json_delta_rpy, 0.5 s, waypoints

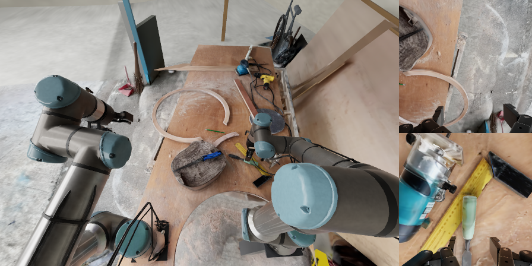R 396 -237 81, 0 0 -100, -89 45 0, 52. L 377 373 432, 50 2 -87, -1 100 1, 88. Camera -93 63 920, 63 -2 -78, -5 -100 -1

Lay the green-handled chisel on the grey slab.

{"right": {"position": {"x": -2.1, "y": -13.9, "z": -4.6}, "rotation": {"roll": 0.0, "pitch": 0.0, "yaw": -3.1}, "grip": 0.59}}
